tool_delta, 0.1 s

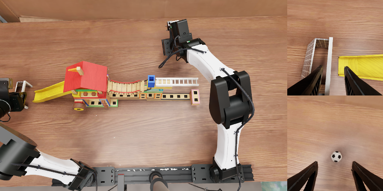R 119 788 530, -14 78 60, 97 1 22, 54. L -521 790 288, 3 72 70, 100 -6 1, 37. Camera 872, -1 94 34, 100 1 0

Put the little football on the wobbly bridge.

R489500515500497500501 L512493487502503504501
